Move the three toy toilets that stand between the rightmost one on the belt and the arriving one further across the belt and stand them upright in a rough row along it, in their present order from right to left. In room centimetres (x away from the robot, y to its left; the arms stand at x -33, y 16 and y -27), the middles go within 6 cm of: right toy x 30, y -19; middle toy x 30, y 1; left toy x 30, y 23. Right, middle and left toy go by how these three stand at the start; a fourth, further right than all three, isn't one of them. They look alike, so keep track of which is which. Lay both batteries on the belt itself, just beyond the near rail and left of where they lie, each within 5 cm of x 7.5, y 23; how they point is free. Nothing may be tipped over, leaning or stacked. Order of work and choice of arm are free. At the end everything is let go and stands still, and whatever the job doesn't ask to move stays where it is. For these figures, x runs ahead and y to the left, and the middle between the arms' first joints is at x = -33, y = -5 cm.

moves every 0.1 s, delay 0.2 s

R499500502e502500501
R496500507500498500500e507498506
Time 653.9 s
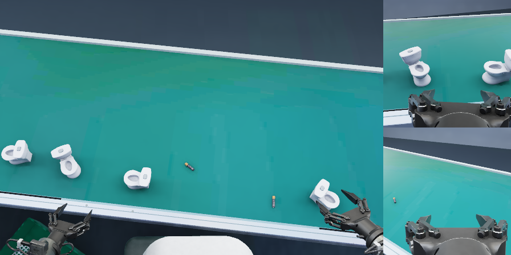C565 R604750311469561573593502537090e600715168 L408785308520558579597498477089e413743164

R490500515500496500500e516496512
R485501522500494499500e523494520
R478501528500491499500e530492527
R471502534500489499500e535490535
R465504538499488499500e538488544
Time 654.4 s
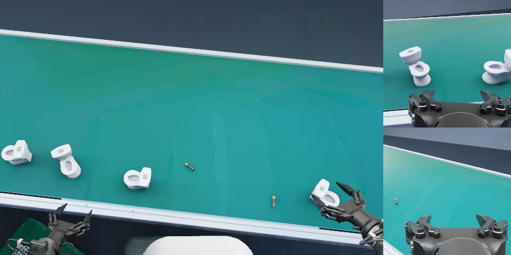C565 R599750320464560571590501544090e608713176 L408785308520558579597498477089e413743164

R456505540499487498500e539487552
R449507542499486498500e538485560
R440509541498484498500e536484568
R434513538497483498500e531484575
R426515535497483498500e524483580
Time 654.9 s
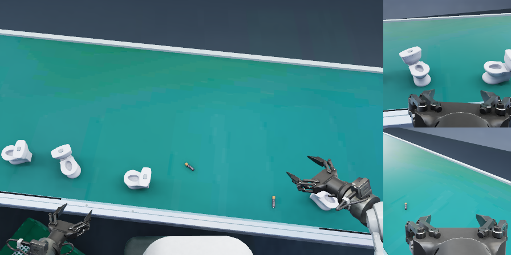C565 R581751338453562563580499560090e624707198 L408785308520558579597498477089e413743164

R421518530497483498500e517483584
R415521523497482497500e508484587
R413525516497482497500e499485589
R410527508496483497500e490488588
R411528501496483496500e482488586
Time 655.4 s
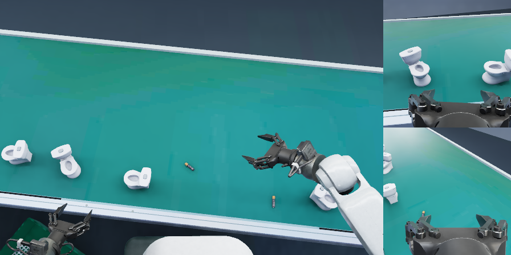C565 R540760355439566544558499581090e632699241 L408785308520558579597498477089e413743164

R412526494498483495500e474489583
R416528487498484495500e467491577
R420529480497485496500e462493571
R426529477497486496500e459494564
R433528473498487496500e457496556
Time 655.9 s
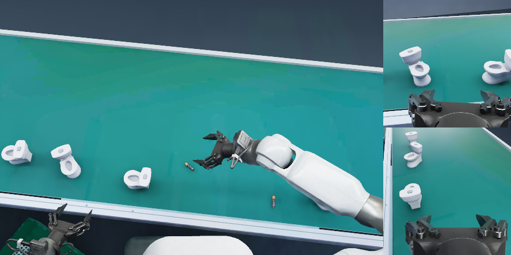C565 R503772353436572526538500593090e623694276 L408785308520558579597498477089e413743164

R440525472499488496500e457497548
R449523472499490496500e460498540
R458519475499491497500e464499532
R467516478499493497500e470500524
R477512485499495498500e477500517
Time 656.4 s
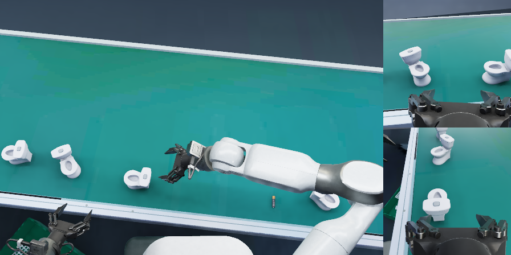C565 R471785340437577511518500598090e603692301 L408785308520558579597498477089e413743164

R486508490499497499500e486500510
R495505496e494501504
R499502499
hold
hold
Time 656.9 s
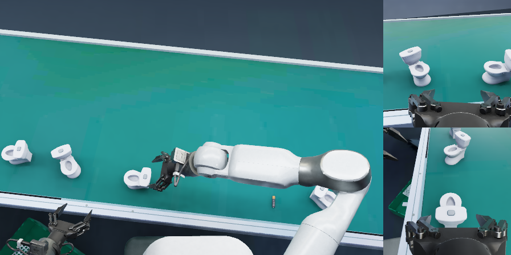C565 R465788336438578508513501599090e595693308 L408785308520558579597498477089e413743164

hold
R494510499
R487520497500502500500
R484523496
R484521496e478502513
R488516500e480497511
R492514501
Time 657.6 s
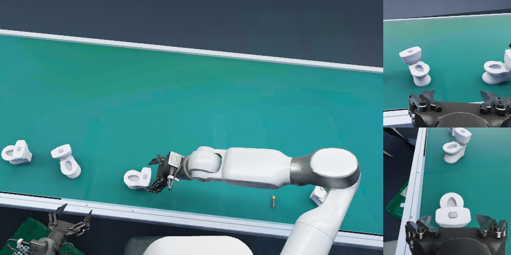C565 R460794336437578509516501599090e591696310 L408785308520558579597498477089e413743164

R495507502501500499460
R498503500500500499460
R500501499500499500460
R500501499500500500460
R501501500500500500460
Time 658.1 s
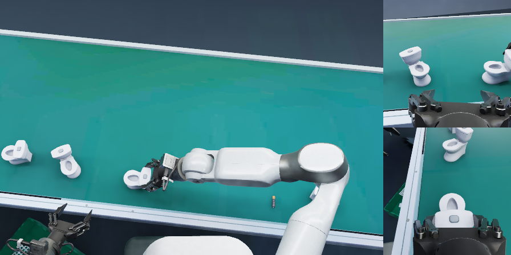C565 R457798336438578509515500599070e586696313 L408785308520558579597498477089e413743164

R501501500500500500460
R501495499
R501489499
R500478500
R498470501e501476498
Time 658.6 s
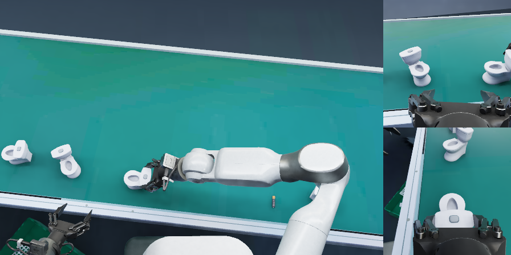C565 R457798336439578509515501599070e586694313 L408785308520558579597498477089e413743164

R498479502e499480499
R500492501
R501500498
R499499498
hold
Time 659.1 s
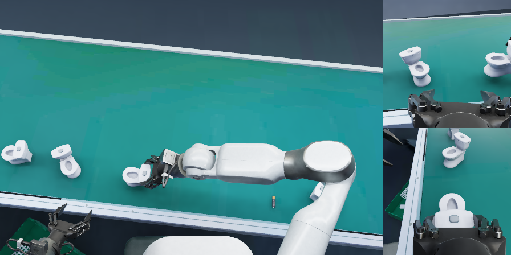C565 R457790336438578510516500599070e587689312 L408785308520558579597498477089e413743164

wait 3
R509499516500502500490e506500497
R537500557500508501490e522503488
R581501606501517502490e541507476
R566502581502514501490e531505481
R593505582501516500490e534506476
R626506582499517500490e541508468
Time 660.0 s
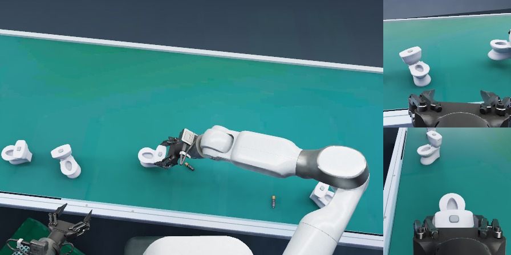C565 R478790364439577519530500596070e597690306 L408785308520558579597498477089e413743164

R606506571501517498490e531506474
R595506543500513498490e525505477
R571504522499507499490e518505482
R555503522500508498490e513503487
R514501505
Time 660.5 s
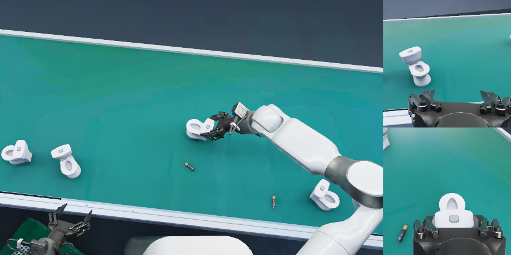C565 R519792387444578528545501589070e608693297 L408785308520558579597498477089e413743164

hold
hold
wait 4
R500509500
R500517500
R501517499
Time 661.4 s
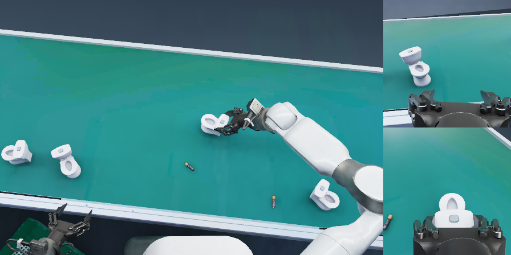C565 R528793391446578530549501587070e611694294 L408785308520558579597498477089e413743164

R501513499
R501508500
R501506500
R502503500501500500521
R502502500501500500521
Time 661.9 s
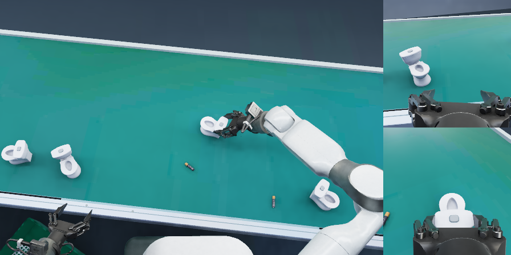C565 R527798390445578530549501587070e610696295 L408785308520558579597498477089e413743164

R502502499500501500518
R501502499500500500506
R501502498
R501502498
R502502499
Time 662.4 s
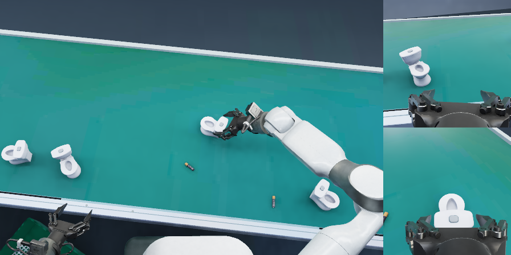C565 R527798391445578531549500587090e610695295 L408785308520558579597498477089e413743164

R502486499
R502470499
R500465501500500500477
R499470502501500500477
R499484501501500500483
R500494500
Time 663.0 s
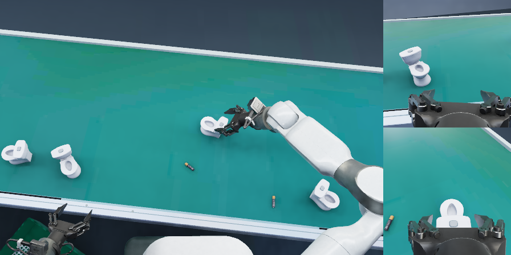C565 R528788391446578530549500587070e612692293 L408785308520558579597498477089e413743164

hold
R500501498
hold
hold
hold
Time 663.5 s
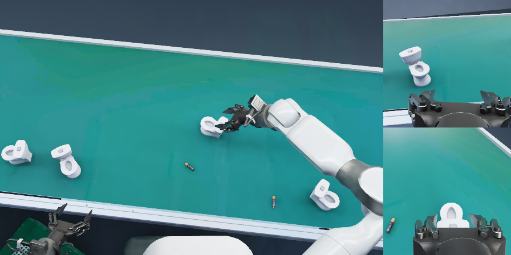C565 R528786391445578531549500587067e613691292 L408785308520558579597498477089e413743164

hold
R508499499e503498497
R527496496502499497500e510494487
R552492490504498494500e520490474
R573489481504497493500e528488460
R588491469503496492500e532491447
R594496455502495492500e533497437
